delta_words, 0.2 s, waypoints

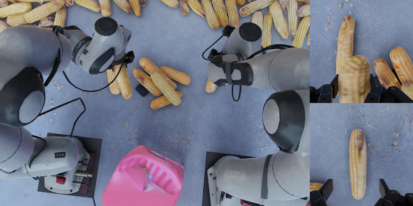R 285 1171 341, 0 100 -1, 93 0 -36, 84. L -150 1165 332, 0 100 -7, 95 3 30, 53. Camera 1304, 0 99 15, 100 0 0

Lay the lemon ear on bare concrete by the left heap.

R right 0 tipaway 0 open 1 L left 59 down 6 near 2 tipright 1 close 40
